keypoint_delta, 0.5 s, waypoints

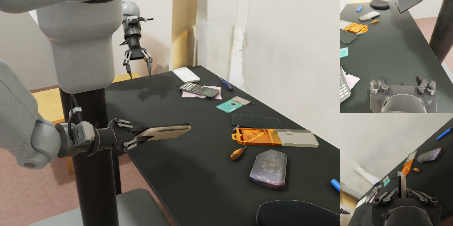R -53 487 755, 73 30 62, 30 66 -68, 17. L -118 535 1262, 22 70 -68, -95 0 -30, 76. Camera 637, 0 49 87, 100 0 0

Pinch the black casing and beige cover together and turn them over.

R483553487510476491495465523 L500500500496500499504500501
